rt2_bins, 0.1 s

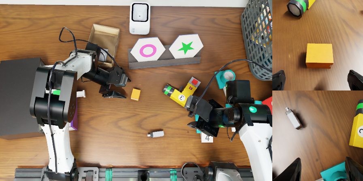R 190 -174 143, 16 49 -86, 92 -39 -5, 49. L 330 63 47, -21 -80 -56, -97 25 1, 71. Camera 26 34 900, 33 -2 -94, 0 -100 2

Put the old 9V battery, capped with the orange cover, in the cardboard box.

0 127 133 122 132 127 142 125 128 128 128 128 128 128 67
